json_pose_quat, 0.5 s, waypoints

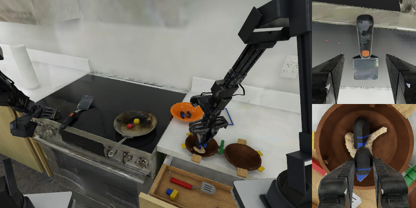R 344 -219 62, 19 3 -98, 21 -98 1, 22. L 519 421 87, 56 -16 -81, 28 96 1, 53. Camera -186 16 596, 84 -6 -54, -8 -100 0
{"right": {"position": [0.344, -0.219, 0.062], "rotation": [0.007, -0.990, -0.105, -0.095], "gripper": 0.022}, "left": {"position": [0.519, 0.421, 0.087], "rotation": [0.303, 0.136, 0.942, -0.039], "gripper": 0.053}}

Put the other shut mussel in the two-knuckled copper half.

{"right": {"position": [0.337, -0.216, 0.037], "rotation": [0.007, -0.990, -0.107, -0.088], "gripper": 0.011}, "left": {"rotation": [0.302, 0.134, 0.943, -0.038], "gripper": 0.054}}
